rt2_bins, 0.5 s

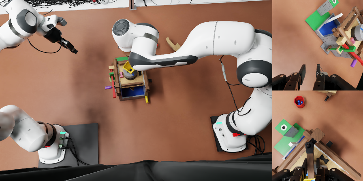R 350 2 271, 15 -17 -97, -71 -71 1, 22. L 433 351 273, -20 -50 -84, -58 -63 51, 27. Camera -165 28 1171, 35 -1 -94, -6 -100 -1

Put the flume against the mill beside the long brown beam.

0 128 128 129 128 128 128 193 128 128 128 128 128 128 178
